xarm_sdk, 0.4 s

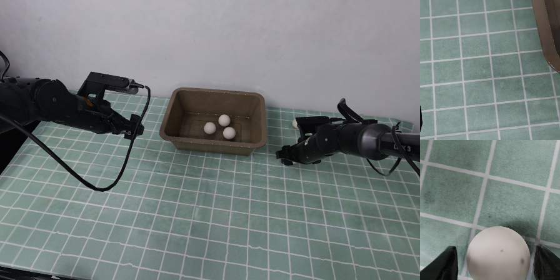R 419 -207 25, 37 8 -93, 21 -98 0, 49. L 355 252 168, 54 -7 -84, -13 -99 0, 100. Camera 34 -11 558, 61 8 -78, 14 -99 0
right.set_servo_cartesian([418.5, -207.1, 24.7, -180.0, -22.0, 12.4])
right.set_gripper_position(418)
left.set_servo_cartesian([355.4, 252.4, 168.1, 180.0, -32.9, -7.4])
left.set_gripper_position(845)

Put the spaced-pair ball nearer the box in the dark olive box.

right.set_servo_cartesian([420.8, -206.8, 26.0, -180.0, -22.7, 12.0])
right.set_gripper_position(298)
left.set_servo_cartesian([355.6, 252.2, 168.1, 180.0, -32.9, -7.4])
left.set_gripper_position(849)
